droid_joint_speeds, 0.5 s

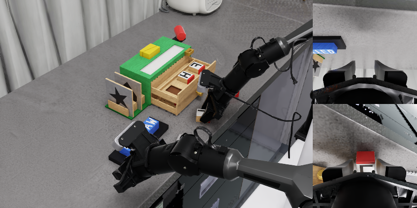R joints 47 90 -51 -13 27 26, 275 -56 23, 43 25 -87, -49 87 0, 47. L joints 9 49 -31 -6 29 8, 256 325 117, 74 6 -67, -8 100 0, 40. Camera -188 752 806, 49 -60 -63, -78 -63 0

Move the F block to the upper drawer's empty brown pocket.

[-0.03, -0.25, -0.11, 0.06, 0.22, -0.07, 0.47, 0.00, 0.00, 0.00, 0.00, 0.00, 0.00, 0.54]
